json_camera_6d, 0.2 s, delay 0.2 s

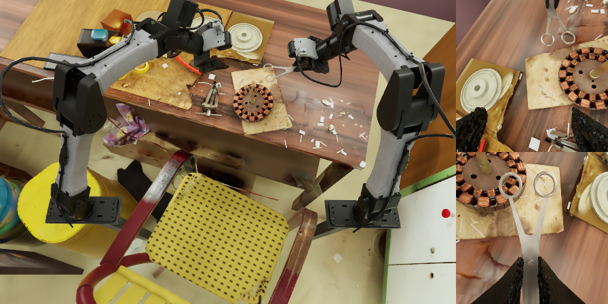R 215 -265 932, -56 20 81, -10 -98 17, 16. L -13 -295 896, 74 2 67, 6 99 -11, 81. Camera 888, 1 -36 -93
{"right": {"position": [0.215, -0.265, 0.932], "rotation": [-0.824, -0.013, -0.566, -0.101, -0.981, 0.168], "gripper": 0.016}, "left": {"position": [-0.013, -0.295, 0.896], "rotation": [0.665, -0.122, -0.737, 0.064, 0.992, -0.106], "gripper": 0.081}}

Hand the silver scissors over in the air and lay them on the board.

{"right": {"position": [0.153, -0.290, 0.939], "rotation": [-0.827, -0.071, -0.557, -0.031, -0.985, 0.170], "gripper": 0.000}, "left": {"position": [-0.013, -0.295, 0.896], "rotation": [0.665, -0.122, -0.737, 0.064, 0.992, -0.106], "gripper": 0.082}}
